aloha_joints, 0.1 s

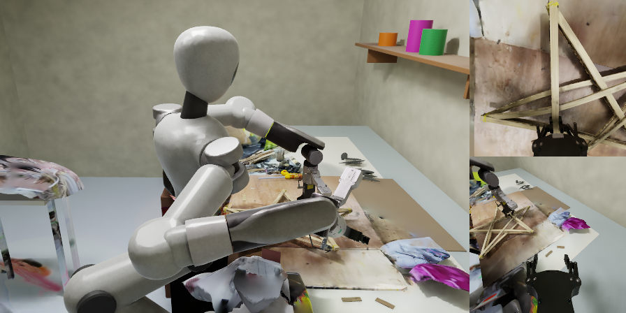R joints -70 31 82 -126 49 34 54, 254 -437 276, 75 31 -58, 38 -93 -1, 69. L joints -92 -6 130 -44 -42 25 -62, 508 15 62, 2 2 -100, -96 28 -1, 15. Camera -434 -1036 818, 46 82 -35, 87 -49 0
[-1.606, -0.097, 2.265, -0.776, -0.725, 0.432, -1.079, 0.22, -1.229, 0.539, 1.425, -2.202, 0.858, 0.593, 0.950, 1.00]

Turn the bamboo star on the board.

[-1.613, -0.128, 2.274, -0.797, -0.651, 0.276, -1.099, 0.00, -1.229, 0.539, 1.425, -2.202, 0.858, 0.593, 0.950, 1.00]
